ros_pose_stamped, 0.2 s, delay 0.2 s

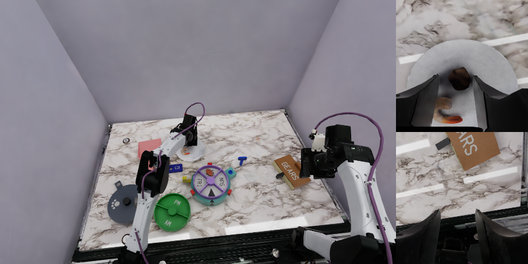R 218 -371 208, 42 -8 -91, -17 -98 1, 48. L 560 80 28, 62 -9 -78, -15 -99 0, 46. Camera -100 73 882, 65 -4 -76, -9 -100 -2
right_pose: {position: {x: 0.2184, y: -0.3715, z: 0.2079}, orientation: {x: 0.973, y: -0.084, z: 0.216, w: 0.022}}
right_gripper: {position: 0.0482}
left_pose: {position: {x: 0.5597, y: 0.0797, z: 0.0277}, orientation: {x: 0.940, y: -0.070, z: 0.333, w: 0.024}}
left_gripper: {position: 0.0458}

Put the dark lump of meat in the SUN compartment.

right_pose: {position: {x: 0.2184, y: -0.3714, z: 0.2077}, orientation: {x: 0.973, y: -0.084, z: 0.216, w: 0.022}}
right_gripper: {position: 0.0485}
left_pose: {position: {x: 0.5601, y: 0.0790, z: 0.0287}, orientation: {x: 0.939, y: -0.068, z: 0.335, w: 0.024}}
left_gripper: {position: 0.0461}
